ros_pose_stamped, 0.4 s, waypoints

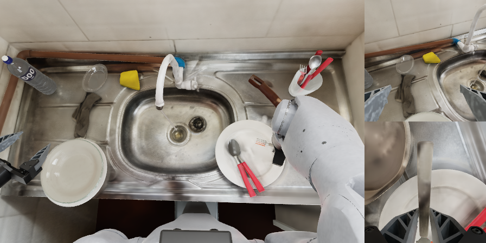R 263 -255 111, -8 -14 -99, -92 39 2, 11. L 253 403 285, 76 -29 -58, -37 -93 -1, 83. Camera 157 1 837, 26 5 -97, 0 -100 -6
right_pose: {position: {x: 0.2633, y: -0.2546, z: 0.1113}, orientation: {x: 0.550, y: -0.831, z: 0.035, w: 0.074}}
right_gripper: {position: 0.0105}
left_pose: {position: {x: 0.2528, y: 0.4029, z: 0.2849}, orientation: {x: 0.872, y: -0.169, z: 0.453, w: 0.081}}
left_gripper: {position: 0.0826}

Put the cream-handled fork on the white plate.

right_pose: {position: {x: 0.2613, y: -0.2452, z: 0.0839}, orientation: {x: 0.586, y: -0.809, z: 0.024, w: 0.040}}
right_gripper: {position: 0.0000}
